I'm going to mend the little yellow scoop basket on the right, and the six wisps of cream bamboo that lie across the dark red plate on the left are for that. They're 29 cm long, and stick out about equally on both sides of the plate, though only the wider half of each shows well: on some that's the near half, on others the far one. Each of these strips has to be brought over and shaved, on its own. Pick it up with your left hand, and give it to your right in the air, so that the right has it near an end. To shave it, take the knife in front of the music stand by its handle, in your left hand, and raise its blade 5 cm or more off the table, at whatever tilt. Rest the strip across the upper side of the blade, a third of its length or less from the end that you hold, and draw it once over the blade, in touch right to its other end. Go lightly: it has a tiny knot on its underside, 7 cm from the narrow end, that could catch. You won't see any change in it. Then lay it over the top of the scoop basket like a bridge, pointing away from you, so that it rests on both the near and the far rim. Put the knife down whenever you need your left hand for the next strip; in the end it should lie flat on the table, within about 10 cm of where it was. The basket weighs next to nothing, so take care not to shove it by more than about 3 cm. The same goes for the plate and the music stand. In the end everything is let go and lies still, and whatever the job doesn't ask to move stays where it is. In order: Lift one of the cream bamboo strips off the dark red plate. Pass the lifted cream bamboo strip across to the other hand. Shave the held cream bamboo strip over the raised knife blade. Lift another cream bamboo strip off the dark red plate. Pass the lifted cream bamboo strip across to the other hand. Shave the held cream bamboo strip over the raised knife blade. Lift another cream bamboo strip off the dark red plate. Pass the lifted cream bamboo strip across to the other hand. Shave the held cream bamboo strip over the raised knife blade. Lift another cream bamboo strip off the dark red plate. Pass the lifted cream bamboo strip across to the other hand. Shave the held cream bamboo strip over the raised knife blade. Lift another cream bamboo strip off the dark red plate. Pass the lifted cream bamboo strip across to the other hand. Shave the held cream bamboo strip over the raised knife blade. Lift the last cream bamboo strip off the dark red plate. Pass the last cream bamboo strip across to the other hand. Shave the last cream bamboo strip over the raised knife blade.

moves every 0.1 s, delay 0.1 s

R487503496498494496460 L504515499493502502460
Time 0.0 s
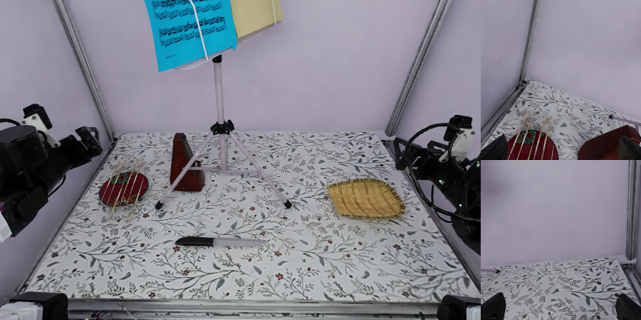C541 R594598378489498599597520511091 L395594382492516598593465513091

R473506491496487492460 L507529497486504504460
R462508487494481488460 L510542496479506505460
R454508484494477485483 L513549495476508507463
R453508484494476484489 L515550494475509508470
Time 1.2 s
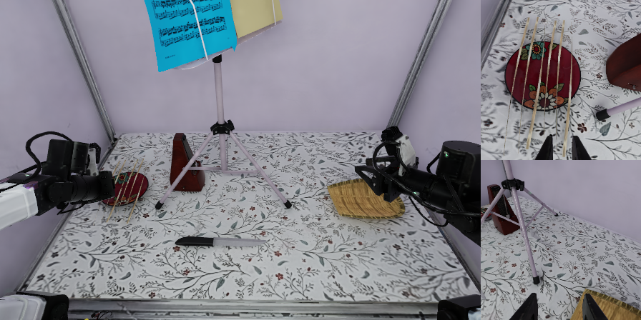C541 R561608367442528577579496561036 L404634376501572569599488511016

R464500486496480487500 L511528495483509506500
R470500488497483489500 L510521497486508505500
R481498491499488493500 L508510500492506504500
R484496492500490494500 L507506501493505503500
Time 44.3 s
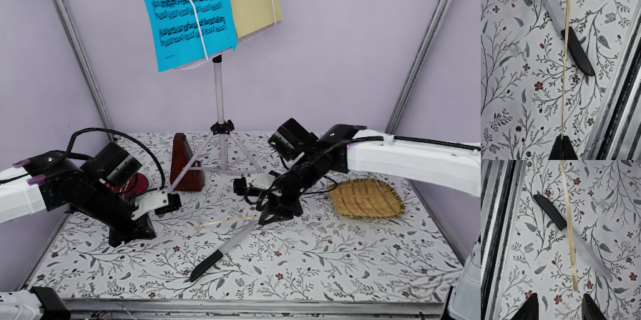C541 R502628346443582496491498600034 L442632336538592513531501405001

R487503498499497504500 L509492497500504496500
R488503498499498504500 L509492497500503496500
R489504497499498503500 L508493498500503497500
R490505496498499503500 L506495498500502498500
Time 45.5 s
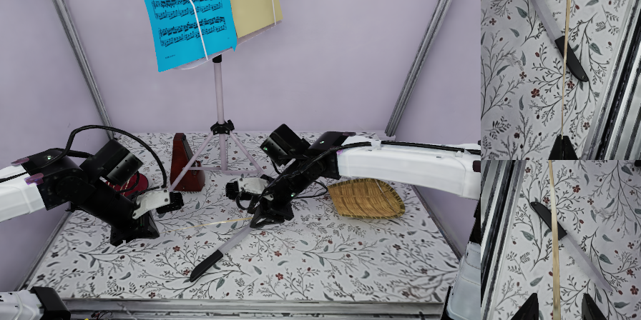C541 R497631346441581496490497599034 L445630335541590512527500404001

R498499497
R499498498
hold
hold
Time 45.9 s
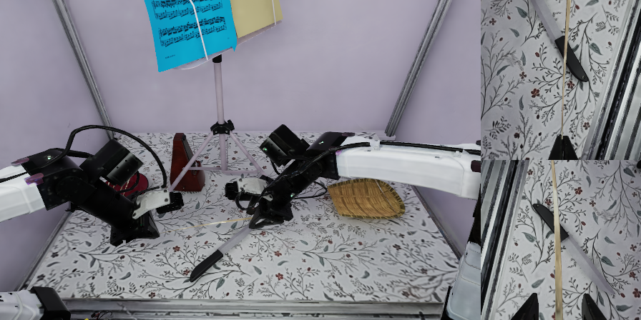C541 R497631345441580495489498599034 L445630335541590512527500404001

hold
hold
R501500500500500500465
R501500500500500500465
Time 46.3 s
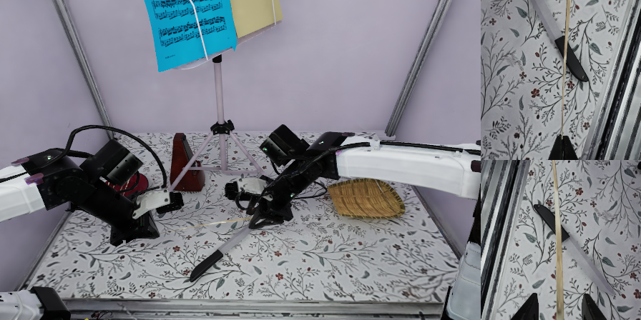C541 R497631345441580494489499599027 L445630335541590512527500404001

R501500500500500500481
hold
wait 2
L500500501500499500524
L500500501500500500524
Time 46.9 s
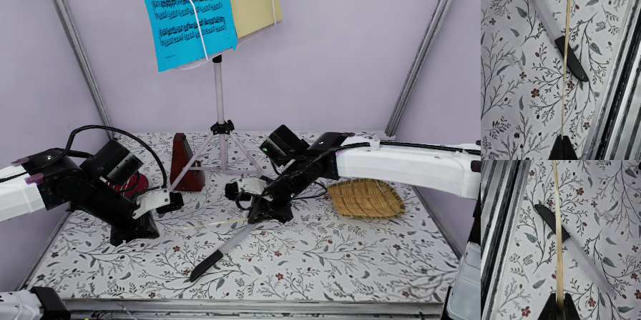C541 R497631345441580494489499599004 L445630335541590512527500404005

L500500500500500500519
L499500500
L499500500
hold
R507510503500503500496 L497496499
R515521505500507501496 L495490499
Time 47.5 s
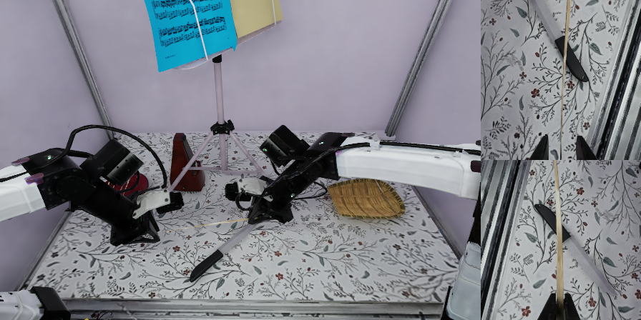C541 R497632345441580494489499599004 L445630335541590512527500404023

R517519510500514501496 L495491499
R515503517502521504496 L496493498
R507483527505524507496 L506510498499494499528
R505477529507525507496 L516522499500488498528
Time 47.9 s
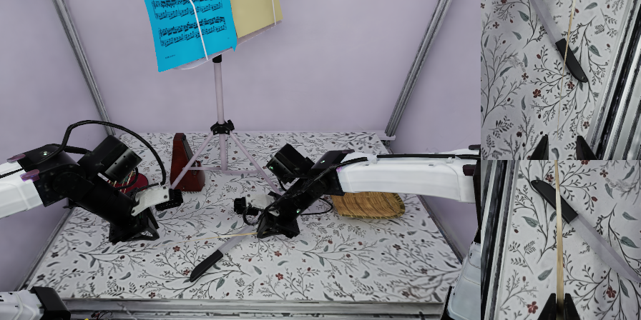C541 R503641344443582497501504600004 L445628335542590512528500404034

R504481525506520506496 L518525500500486498518
R506487523504519504496 L522532502500482497500
R508490521503519503496 L525532508501478496500
R507489520503517502496 L523530509501479496500
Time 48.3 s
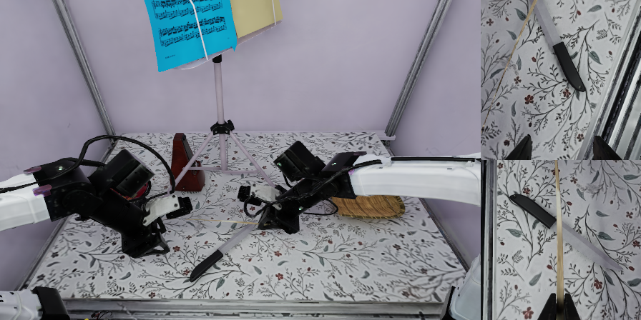C541 R503639347440580507516503599004 L450634333541590516535500407051

R507487520504516503496 L525532509502478496500
R506486519505516503496 L527531511503476495500
R506487517505514503496 L524527510503478495500
R507487517504513502496 L524531510503478495500
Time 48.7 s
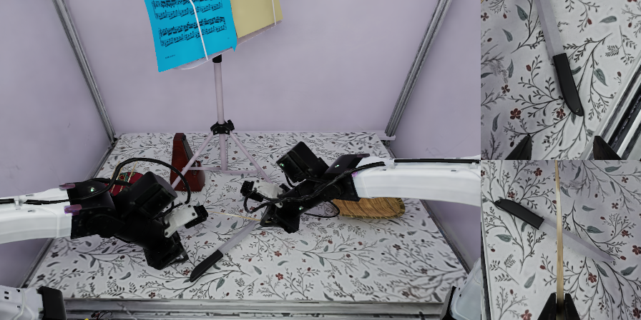C541 R505639350442580514528504596004 L459643333539589522549500413051

R506487517504512502496 L524531513503477494500
R505488515504511502496 L521529512503480494500
R505488515505510502496 L518530513503484495500
R505487514505509503496 L514525515503487495500
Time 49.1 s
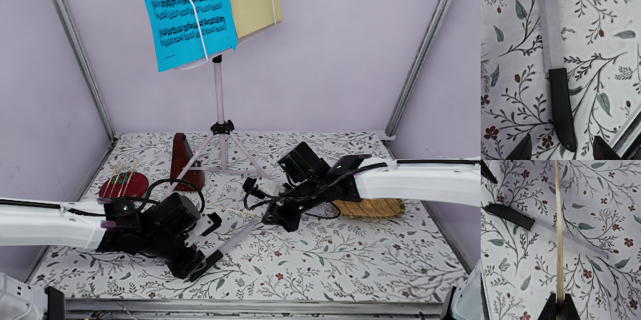C541 R506639351443580519536504593004 L466654335536589529563500423051

R504487513505508502496 L512523515503490496500
R504487512505507502496 L507519511503493497500
R503487511505506502496 L505516509503495498500
R502487511505505502496 L503515507502496498500
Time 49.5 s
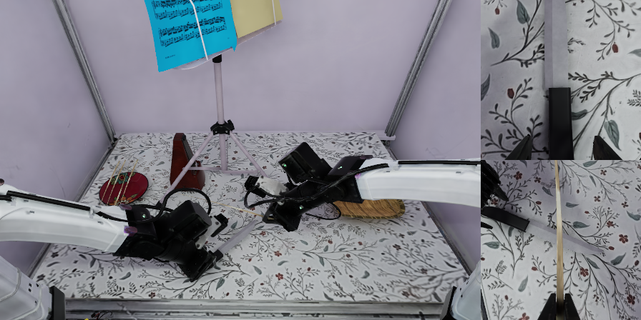C541 R506639352444580521540504592004 L470658338536587532568499426051

R502487510505504502496 L502515506502497499500
R502488510505504502496 L500515506501497500500
R502488508504503502496 L499514505
R501491507503502502496 L498514505
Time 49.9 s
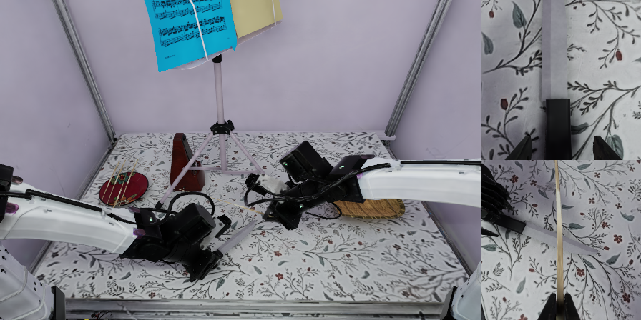C541 R507637354444579525543502590004 L472662339537587533568499427051

R501496505 L498513506
R501500503 L498512506502497500500
L497509505
L496507504
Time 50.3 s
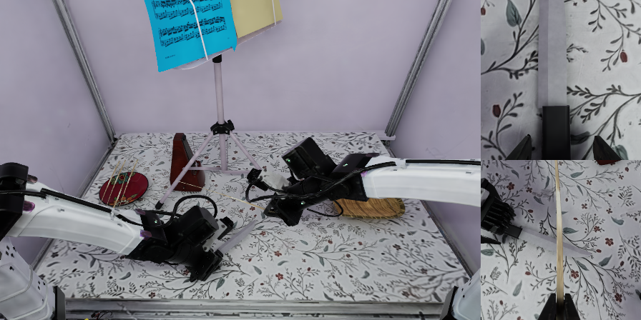C541 R507636355443578527544501590004 L473664340537587533568499427051

L494505504
L494505503
L493506502
L493506502
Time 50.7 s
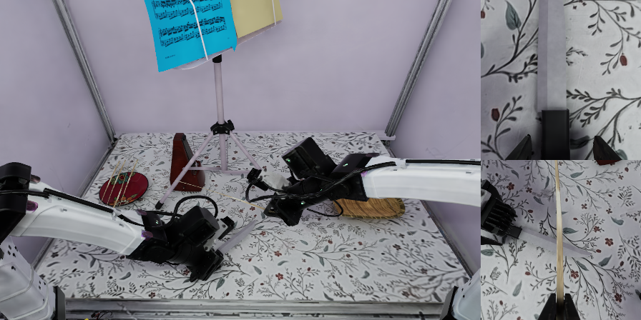C541 R507636355443578527544501590004 L474664340537586534568499427051

L493506502
L495504501
L498502501
hold
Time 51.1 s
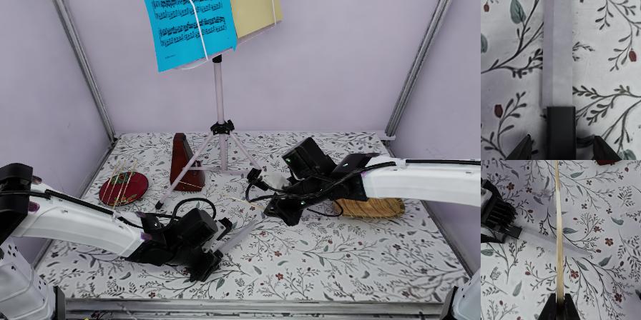C541 R507636355443578527544501590004 L473665341536586535569500428051

hold
hold
hold
L499501499499501500460
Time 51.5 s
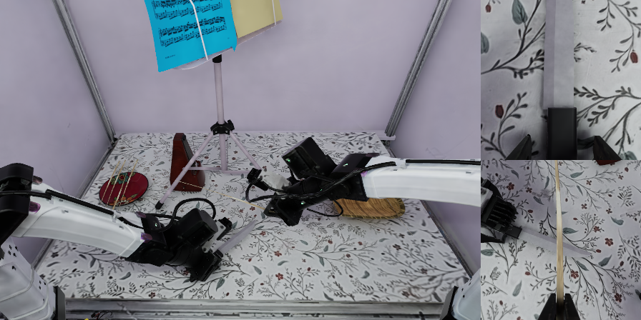C541 R507636355443578527544501590004 L473665341536586536570500428051

L499501499499501500460
L499501499499501500463
L500500499499501500477
L500500499499501500477
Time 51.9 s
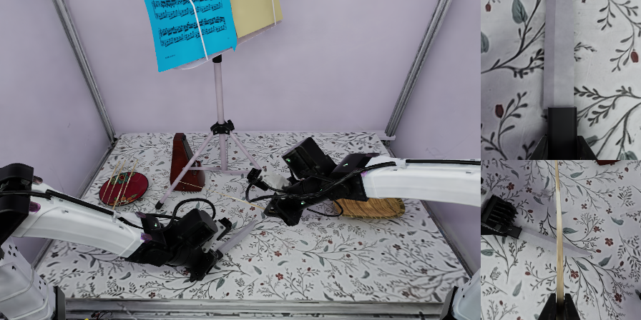C541 R507636355443578527544501590004 L473666341536586536570500428024

L500500499499501500477
R500502500 L502485498499499500490
R500504501 L504471497
R500504501 L504469497500498500490
R500504501 L511458494500494499490
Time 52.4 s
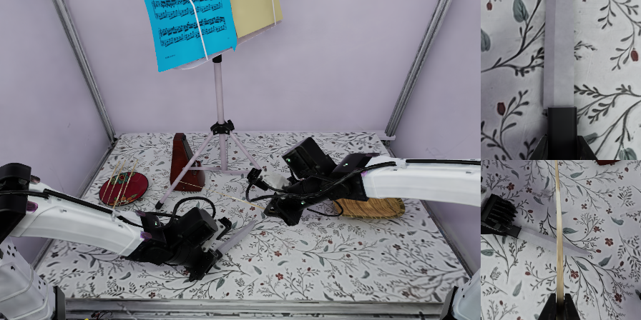C541 R507636355443578527544501590004 L472664340535587534570500429024

R500506501500500499496 L518451492501491497490
R500506501 L522450491502490497490
R500507501 L522447491503488497490
R501507502501499498496 L516451493503487498490
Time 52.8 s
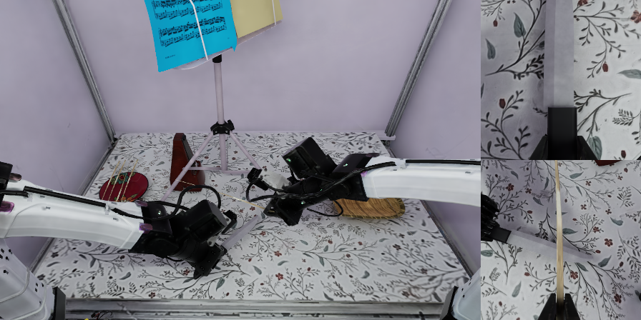C541 R507636355443577527544501590004 L477655338533588535573499432024

R501507502 L512455495503487499490
R501506502 L507464497503489499490
R501507502 L502470499503492500490
R501507502 L500474500503494500490
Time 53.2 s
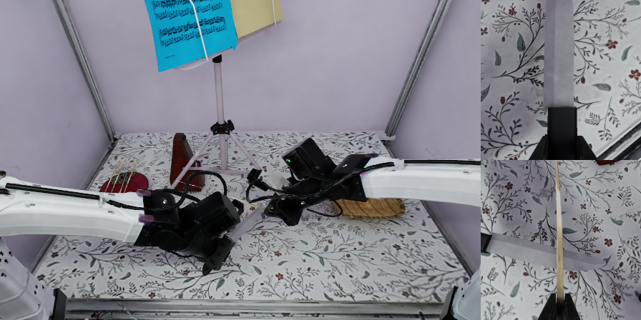C541 R507637356443577527543501590004 L481645336531587538579498439024

R501507502 L501474500503496500490
R501506502 L504472501504497499490
R500508501 L505476501504497498490
R500511501 L505480501504498498490
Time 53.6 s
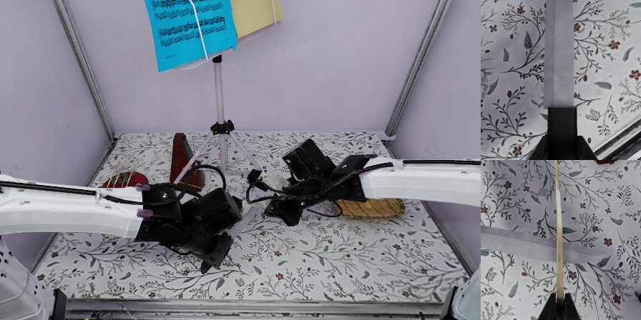C541 R507637356443578527543500590004 L481641335528588538581500442024

R500513501 L504483501504498498490
R500512501 L505484501504499498490
R500509501 L506483501505499497490
R500506501 L506483502505499497490
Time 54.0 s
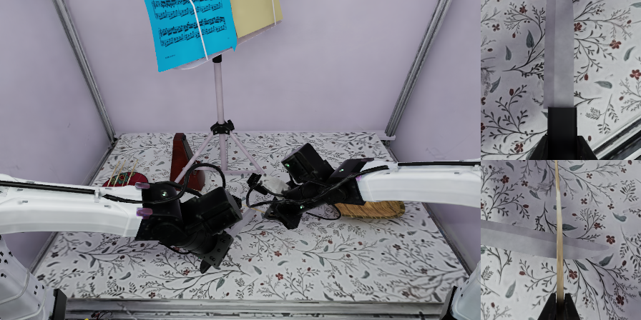C541 R507641356444578527543500590004 L480641335527588538582500442024

R500503501 L506484502504499497490
R499502502 L503488502503499497490
R499502501 L501492502
R500502501 L499496500
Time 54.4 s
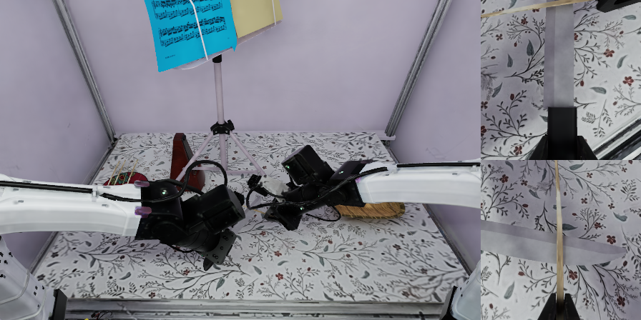C541 R507641356443578527543500590004 L482638336528587541582501443024

R500502501 L499497500
R500502500 L500498499
R501503500
R502503500
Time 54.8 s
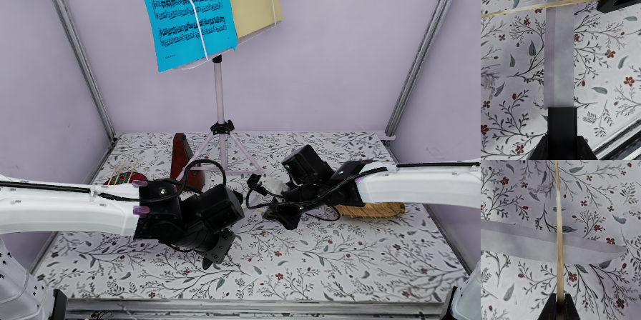C541 R507641356443577527543500590004 L481637336528586542582501443024

R502503500
R502503500
R502503500
R502503500
R502502500
R502502499
R502502499
R501502499
R501502499
R501502499 L502499501
R502501499 L502498501
L502498501
L502498501
L502498501
L502498501
L502498501
R503501499 L502499501
R506502498 L502498501
R511503495 L502498501
R516504493 L501499501
R524505490 L501498501
R529505488 L499499503
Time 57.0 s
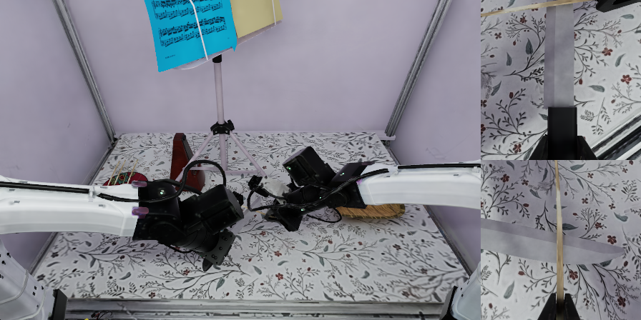C541 R508641355443577527543500590004 L482638335530587540582499442024

R535508485 L497499504
R536507483 L495500504502498502490
R538507481 L495501503501498503490
R538507480 L495501503501498503490
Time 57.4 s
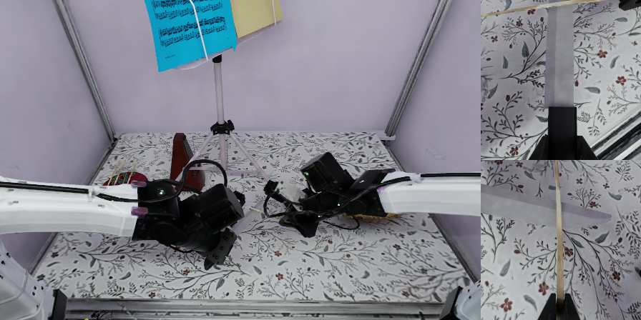C541 R518644352444578529545499589004 L483637335531586540581498441024

R538508479499497499496 L495502502500498503490
R536507478499496500496 L496502501
R534507477499496500496 L497502499
R534507477498496500496 L498502498
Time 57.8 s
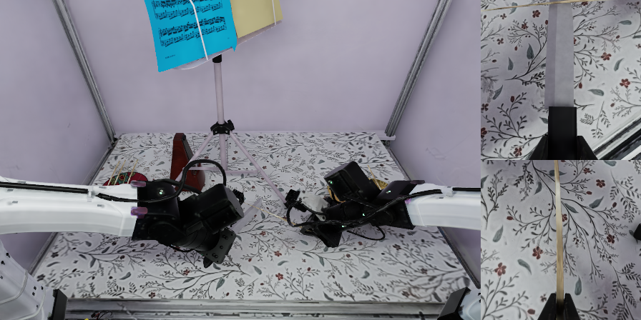C541 R532647348448580529547498588004 L482637336530585543582500443024

R533507477499495500496 L499502497
R532506478499495501496 L500502498
R532507478499495501496 L501503497
R530507478499495501496 L501504497
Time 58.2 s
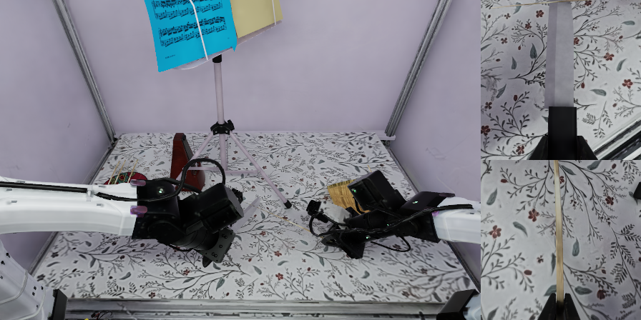C541 R544651342451583528548498588004 L482636336529585543582501443024

R529507479499494502496 L501505497
R528507479499494502496 L500505498
R528508479500493502496 L500504498
R527508478500493502496 L500504498
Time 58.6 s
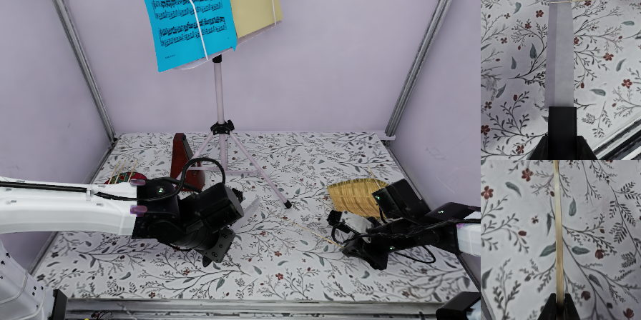C541 R558655337454585527549499587004 L482636336529586543582501443024

R524507479500493502496 L501504498
R522506481501493503496 L501504498
R515497488501496504496 L494517503502505498490
R510490493501500503496 L487529508505508496490
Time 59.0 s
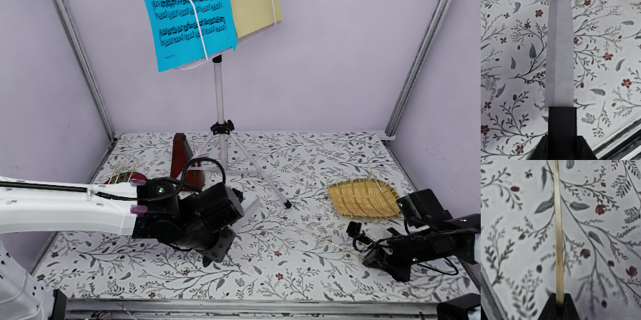C541 R569658332458587525550500586004 L482636336529586543582500443024

R502486497502500503496 L485532509505509496490
R498481503502504503496 L485527512507510494490
R498476510503507502496 L496515514509511490490
R498473515504510501496 L498513513510512488490
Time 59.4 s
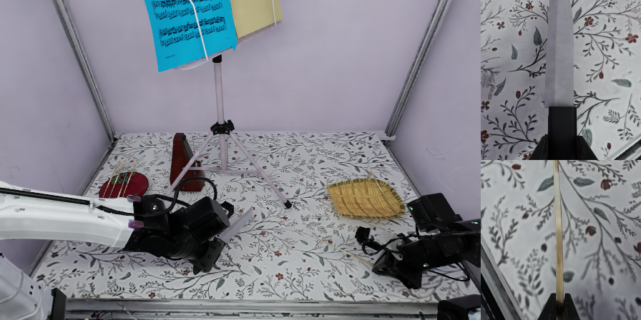C541 R571658328459589522552503585004 L475648338531585542579502439024

R497473516504509501496 L498511511508511490490
R497476514504509501496 L501508509507509492490
R497477513504508501496 L504505506506508492490
R496479513504508501496 L504504504506506493490
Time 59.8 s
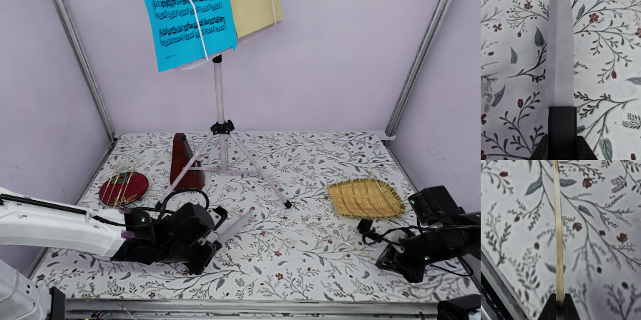C541 R573654330465591524561503579004 L473654341539581544574500433024

R495479514505506502496 L501506503504505495490
R495479514505506502496 L500506503504504496490
R495480514505505502496 L499507503503504497490
R494480513505505502496 L497510502503504498490
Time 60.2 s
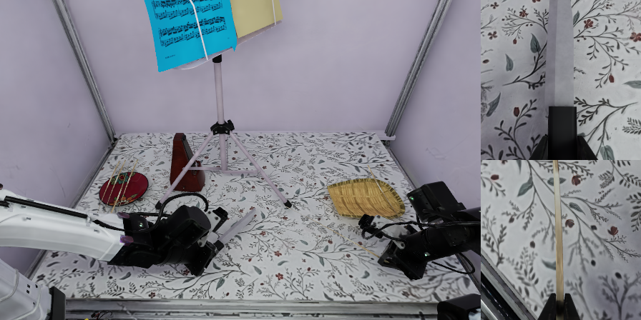C541 R574652331469592525566502575004 L474655341544578545573499431024

R494481513505504503496 L496511502502504498490
R493483512506503503496 L496510501502503499490
R492484512506502504496 L497508501501503499490
R492485512507500504496 L498506500
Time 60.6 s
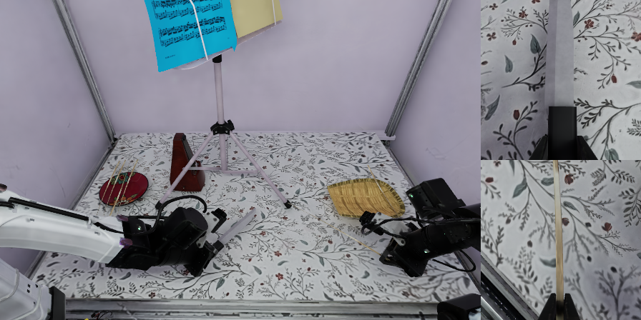C541 R575651331472593525569502572004 L474656342545577545572499430024

R491485513507500505496 L497506499
R491485513507499505496 L496507499
R492486512507499504496 L496507499
R492489510506499504496 L496506499
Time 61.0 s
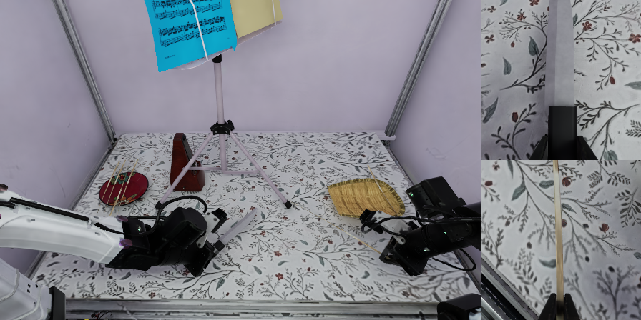C541 R574650332472592526570501572004 L474657342546576545571498430024

R493492507504499504496 L498503500
R495495504503499503496
R497498502
R499499501
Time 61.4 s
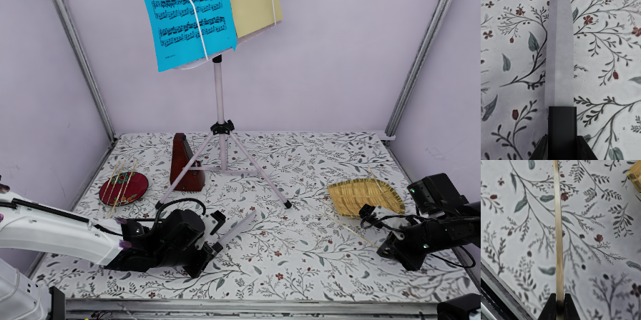C541 R573647334469590530569500572004 L473658342547576545570499429024

hold
hold
hold
hold
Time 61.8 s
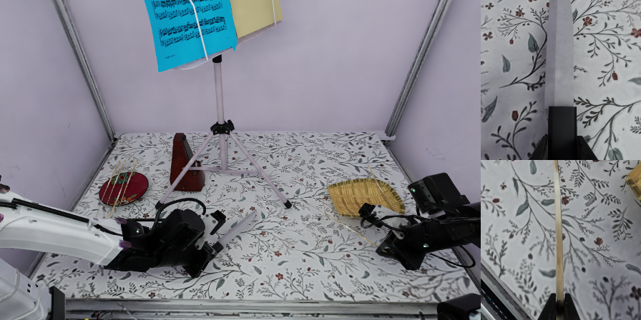C541 R572647334468590531569500573004 L473658342547576545570499429024

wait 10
R504502503499504500496 L500512500
R508502507499507500496 L500523500
R511502510498511500496 L500524500
R513502513498513500496 L502516501
R513501516499514500496 L508500503503499496515
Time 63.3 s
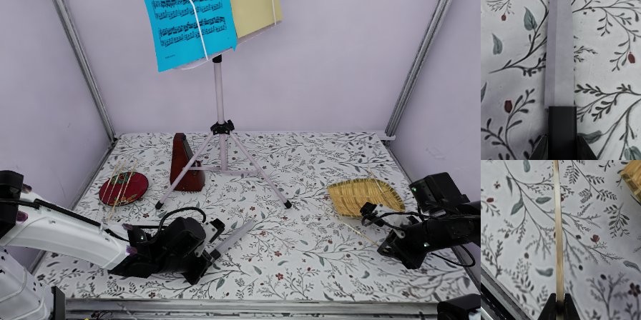C541 R574648335469590530572501570004 L471665341544579543570500429024

R514499518500515500496 L506498503502499497515
R514498519501516499496 L505498502502499498514
R515497520502516499496 L503499501
R516497521502516499496 L502498500
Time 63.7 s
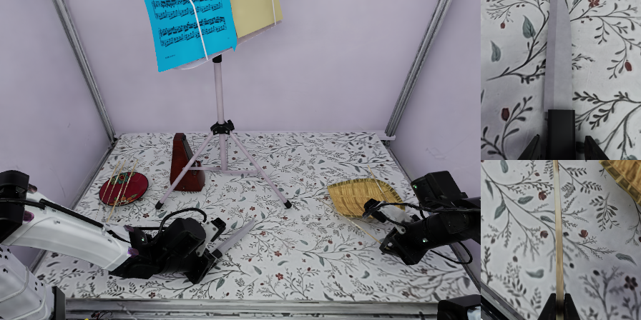C541 R577649338473591531580503560004 L473665342547576545570499429037

R517497521502517499496 L501497500
R516497520502516498496 L495483499499496501500
R514496519502514498496 L491469497498493501500
R513496518502513498496 L488456496498491501500
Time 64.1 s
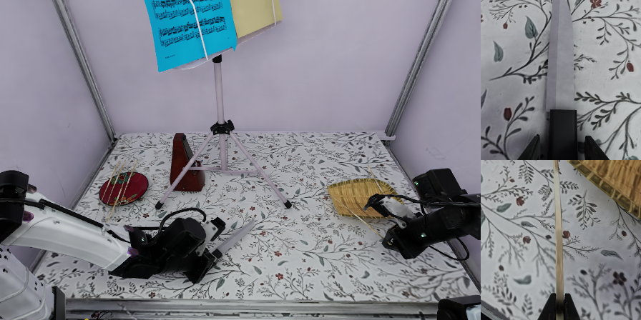C541 R580650341477591533586503552004 L471664342545577545571500430037

R514496518502513499496 L480459504498488500500
R514497517502513499496 L468475510496486502500
R514497517502513499496 L455493514494484505500
R514497517502513498496 L449501518493483506500
